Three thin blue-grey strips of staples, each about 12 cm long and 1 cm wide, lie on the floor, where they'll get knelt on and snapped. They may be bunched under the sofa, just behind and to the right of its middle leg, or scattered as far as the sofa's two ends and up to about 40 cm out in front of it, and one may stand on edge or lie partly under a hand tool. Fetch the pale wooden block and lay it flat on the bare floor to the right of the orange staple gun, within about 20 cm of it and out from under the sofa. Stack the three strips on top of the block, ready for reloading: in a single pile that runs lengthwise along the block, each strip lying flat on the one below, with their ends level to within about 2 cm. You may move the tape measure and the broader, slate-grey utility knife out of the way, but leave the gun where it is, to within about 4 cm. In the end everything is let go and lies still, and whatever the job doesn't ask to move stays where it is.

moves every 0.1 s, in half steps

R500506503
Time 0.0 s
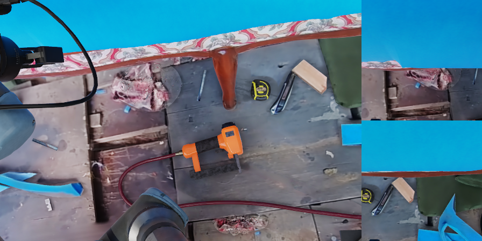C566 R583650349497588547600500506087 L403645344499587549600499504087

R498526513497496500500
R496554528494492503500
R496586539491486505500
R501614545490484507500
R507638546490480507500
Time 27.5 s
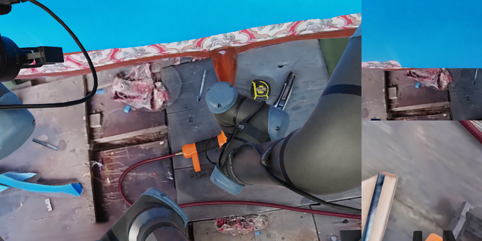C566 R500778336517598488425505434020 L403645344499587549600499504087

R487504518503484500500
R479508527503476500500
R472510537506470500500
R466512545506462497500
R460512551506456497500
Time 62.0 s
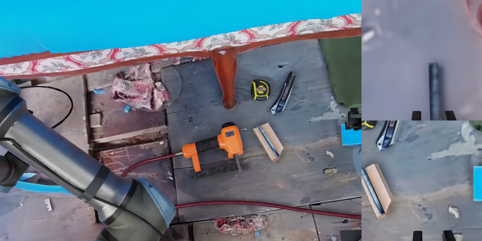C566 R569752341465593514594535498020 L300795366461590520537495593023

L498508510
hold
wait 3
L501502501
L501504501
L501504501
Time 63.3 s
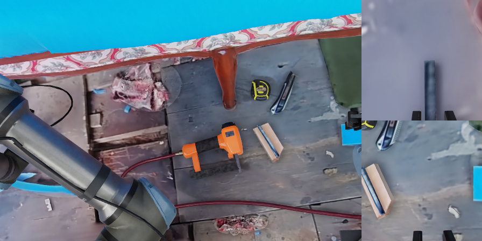C566 R569752341465593514594535498020 L300797367462591518535496593023

L499506499
L499506499
L497506500
L497504500
L497504500
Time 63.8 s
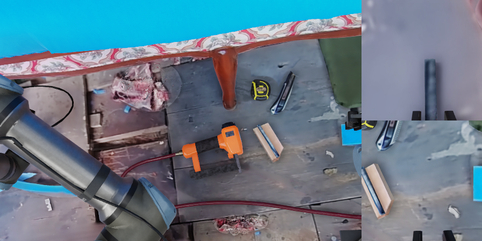C566 R569752341465593514594535498020 L300798367462591518535496593023

L499504499
L500506500
L501506499
L500500500
L500500500
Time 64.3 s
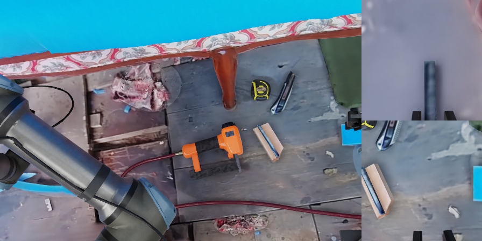C566 R569752341465593514594535498020 L300799368462590519535496593023

L500498500
L500496500
L501494499
L501494499
L500496500
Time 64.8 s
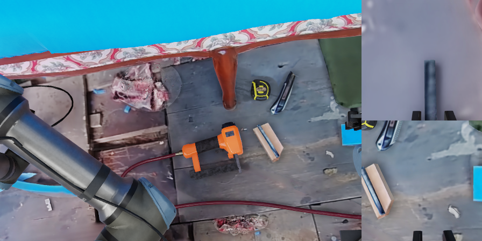C566 R569752341465593514594535498020 L300798368462591518535496593023

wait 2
L499498499
L500500497
hold
L500500497501500501477
L499500499501500501477
L499502499500500500478
L500504497500500500491
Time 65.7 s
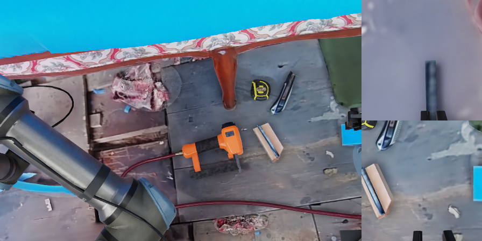C566 R569752341465593514594535498020 L300798367462590519535495593009

L501502499500500500491
L501502499500500500491
hold
hold
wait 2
L509488489503500506492
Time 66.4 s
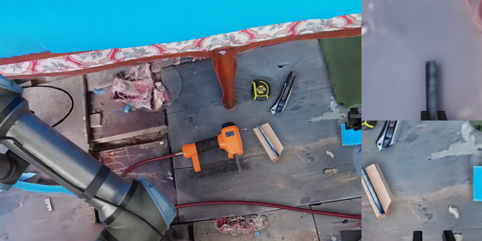C566 R569752341465593514594535498020 L300798367461590519535495593009

L516476479504500510492
L534448455506504516491
L546428438506508516492
L558418427509512516492
L557418429509512516492
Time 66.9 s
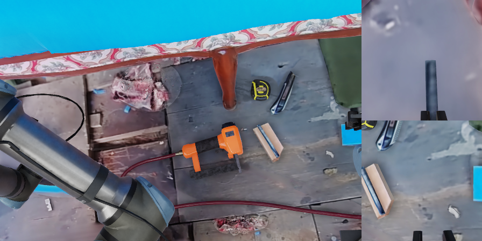C566 R569752341465593514594535498020 L310785355453585526541495591009

L557420429509512516492
L557418429508512517492
L534448455505508512492
L513476482503504506492
hold
